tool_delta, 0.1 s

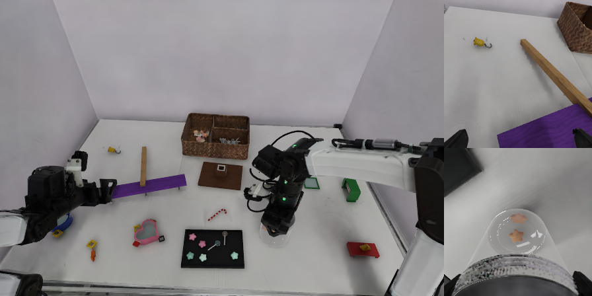R 170 608 387, -1 100 0, 50 0 86, 93. L -358 586 490, 17 47 87, 98 -15 -11, 93. Camera 691, 1 67 75, 100 -2 0

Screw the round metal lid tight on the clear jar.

R501500510501499501501 L500500500500500500500
